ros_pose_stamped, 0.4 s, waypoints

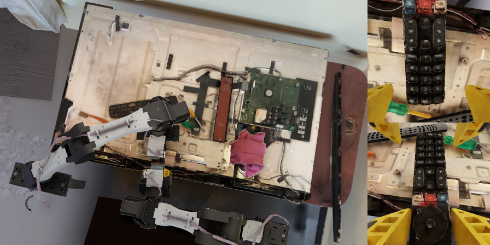R 118 -9 61, 78 12 -61, 17 -99 3, 47. L 234 13 77, -21 0 -98, -17 99 4, 88. Camera 57 -118 1471, 18 4 -98, 22 -98 0
right_pose: {position: {x: 0.1180, y: -0.0088, z: 0.0608}, orientation: {x: -0.894, y: -0.082, z: -0.439, w: 0.024}}
right_gripper: {position: 0.0468}
left_pose: {position: {x: 0.2345, y: 0.0130, z: 0.0771}, orientation: {x: 0.084, y: -0.991, z: -0.011, w: 0.103}}
left_gripper: {position: 0.0879}

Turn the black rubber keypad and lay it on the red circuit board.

right_pose: {position: {x: 0.1206, y: -0.0057, z: 0.0691}, orientation: {x: -0.886, y: -0.074, z: -0.456, w: 0.029}}
right_gripper: {position: 0.0359}
left_pose: {position: {x: 0.2363, y: 0.0097, z: 0.0812}, orientation: {x: 0.074, y: -0.992, z: 0.000, w: 0.104}}
left_gripper: {position: 0.0899}
